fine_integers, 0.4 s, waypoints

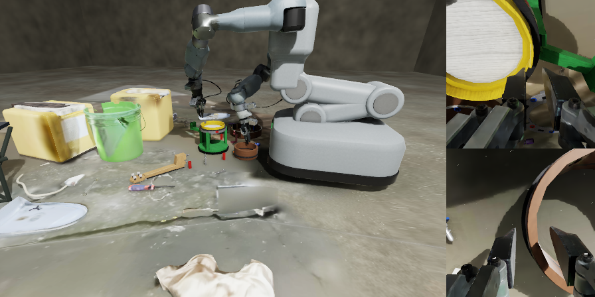R 173 -57 68, -26 5 -97, 20 98 0, 32. L 479 -62 217, -5 -26 -97, 98 -19 0, 15. Camera 43 1275 603, 20 -89 -40, -98 -22 0
17279,-5737,6847,-2948,-28623,-402,3227,47919,-6222,21674,22785,18846,-2988,1490

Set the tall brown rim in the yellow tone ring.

16846,-5750,5273,-2820,-28650,-333,0,47895,-6201,21656,22701,18933,-2964,1652
